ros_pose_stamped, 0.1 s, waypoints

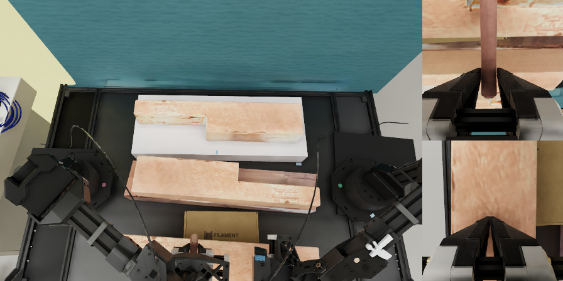R -227 -87 158, 2 50 -87, 100 -4 0, 0. L -188 71 225, 40 2 -92, 3 100 3, 18. Camera -182 29 915, 35 1 -94, 2 -100 0
right_pose: {position: {x: -0.2273, y: -0.0874, z: 0.1581}, orientation: {x: -0.696, y: -0.670, z: -0.185, w: 0.181}}
right_gripper: {position: 0.0000}
left_pose: {position: {x: -0.1880, y: 0.0705, z: 0.2246}, orientation: {x: 0.016, y: 0.979, z: 0.012, w: 0.203}}
left_gripper: {position: 0.0178}

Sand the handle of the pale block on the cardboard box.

right_pose: {position: {x: -0.2252, y: -0.0934, z: 0.1441}, orientation: {x: -0.699, y: -0.674, z: -0.176, w: 0.161}}
left_pose: {position: {x: -0.1805, y: 0.1807, z: 0.2346}, orientation: {x: 0.015, y: 0.983, z: 0.002, w: 0.182}}
left_gripper: {position: 0.0000}
